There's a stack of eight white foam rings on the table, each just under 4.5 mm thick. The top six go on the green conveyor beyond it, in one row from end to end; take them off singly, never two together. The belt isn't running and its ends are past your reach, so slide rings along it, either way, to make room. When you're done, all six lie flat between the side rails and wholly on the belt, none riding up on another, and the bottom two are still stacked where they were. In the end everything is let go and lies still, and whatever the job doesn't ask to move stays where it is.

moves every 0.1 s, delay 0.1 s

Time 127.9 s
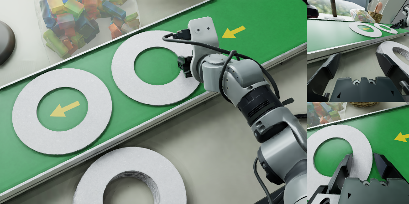C560 R522661370482566573597502523049e550620298 L441659289507528596598480498083e466641207

R500500500500500500518
R500500500500500500518
R499500500500500500512
hold
hold
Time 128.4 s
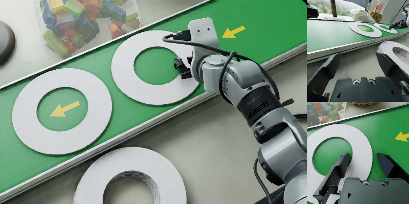C560 R522661369482567572597502522065e550621298 L441659289507528596598480498083e466641207

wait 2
R497499500
R495499499
R488499496500498500500
R482499493500496500500
R470499488500493500500
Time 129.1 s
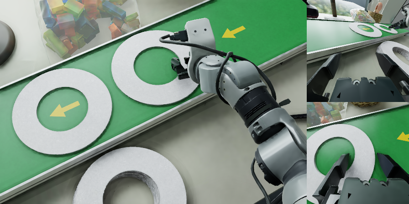C560 R519661369482567572597501523065e549621297 L441659289507528596598480498083e466641207

R463499485500491500500
R473498488500493500500
R473499488500493500500
R468499486500492500500
R469498486500493500500
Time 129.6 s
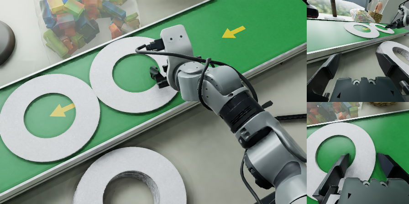C560 R507661364475567570594501533065e545622297 L441659289507528596598480498083e466641207

R469498485501493500500
R466499484501493500500
R470498486501494500500
R471499486500496499500
R471499485500497499500
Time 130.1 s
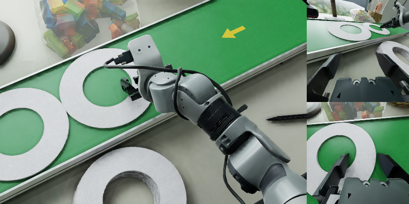C560 R492661357467567567590501543065e538623296 L441659289507528596598480498083e466641207

R475499487
R478499488501498499500
R477499488
R474498487
R485499493
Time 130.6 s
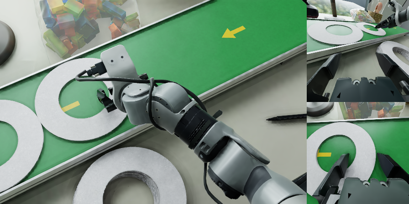C560 R479661350465567565588501547065e531623294 L441659289507528596598480498083e466641207

R489499495501499500500
R489499495
R486499493
R488499494
R491499495
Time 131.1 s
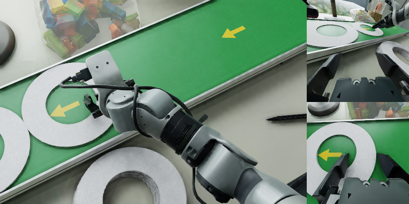C560 R474661348464567565588501547065e527622293 L441659289507528596598480498083e466641207

R492499496
R492499496501499500500
R492499496
R491499495
R493498496
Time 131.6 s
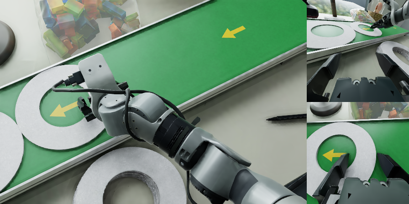C560 R471661346464567565588501547065e525622292 L441659289507528596598480498083e466641207

R496498498
R498499499
R498499499
R498498499
R498498500
R498499500
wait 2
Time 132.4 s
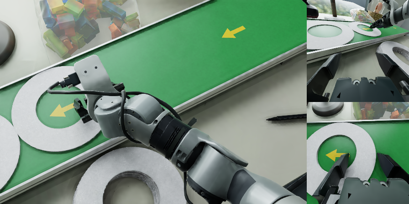C560 R470661346464567565588500548065e524621292 L441659289507528596598480498083e466641207

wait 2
R501497500
R502495501
R503488502
R507485503499500500500
R511481497499497500500
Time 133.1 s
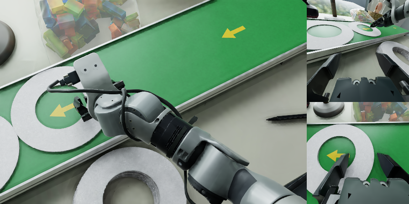C560 R471658347464566566588499548065e526622293 L441659289507528596598480498083e466641207

R513479490499495501500
R517482478499491501500
R520486470499489501500
R516488473499490501500
R516491473500489501500
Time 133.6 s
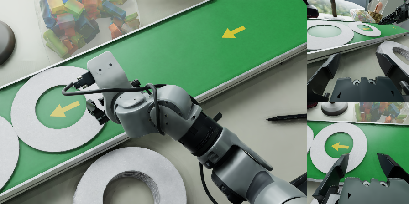C560 R478652340458567562583500556065e535626293 L441659289507528596598480498083e466641207

R521496471499489501500
R525499469499489501500
R524499469500488501500
R526502469500488501500
R527504469500487501500
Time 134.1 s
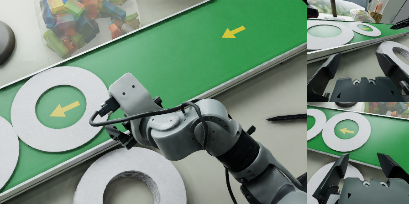C560 R489652326448567553571499570065e548632288 L441659289507528596598480498083e466641207

R524507470499488501500
R521508474499489501500
R518508478499492501500
R514505487501495501500
R510506490500496501500e521496492
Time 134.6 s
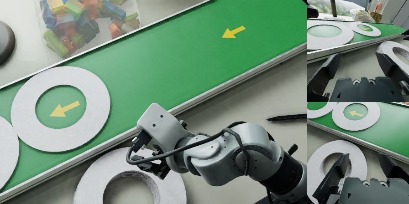C560 R497656315441568544560501580065e561633283 L441659289507528596598480498083e466641207

R510508493
R509510492499498500500
R507509494500498501500
R508508496
R507507497
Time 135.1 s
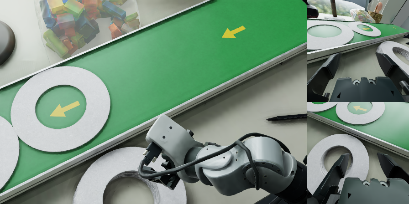C560 R500658312438566541556501583065e567632280 L441659289507528596598480498083e466641207

R507506497499499499500
R507508497
R507509497
R506507498
R506504500
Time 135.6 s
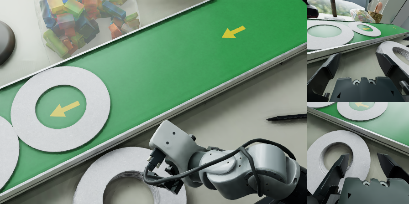C560 R501660310437566540554501584065e569632278 L441659289507528596598480498083e466641207

R506504500
R506504500
R505503500
R504502500
R502501501
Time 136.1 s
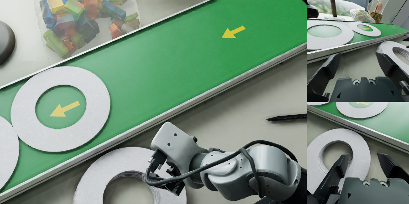C560 R502661310437567540554501584065e570631278 L441659289507528596598480498083e466641207

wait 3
R500501500
R500502500
R500504499
R499507498
R499509498500499500500
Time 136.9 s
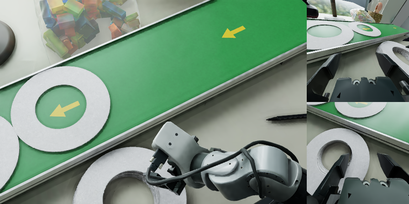C560 R502662310438567541555501583065e570631277 L441659289507528596598480498083e466641207

R498509498
R499507498
R499505498
R499503498
R499502498
